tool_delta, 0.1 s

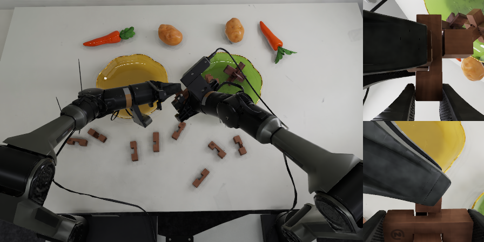R 6 680 341, -48 73 49, 69 -3 73, 61. L -21 668 362, 87 33 37, -49 73 48, 17. Camera 850, 0 93 37, 100 0 0

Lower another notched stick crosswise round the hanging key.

R509505497498507500489 L502502501500501500484
